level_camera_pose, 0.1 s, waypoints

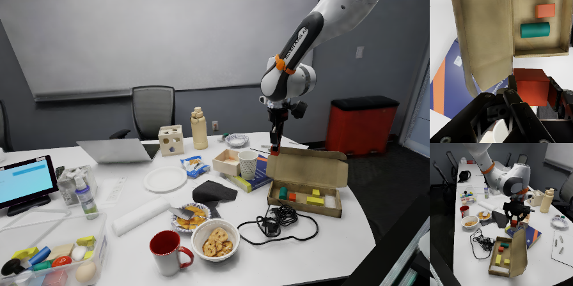R 220 403 804, 0 100 -1, -45 -1 -89, 36. Camera 615, -3 42 91, 100 8 0
R555601451500600499455499411036

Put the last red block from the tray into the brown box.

R568611433500600500463500407000
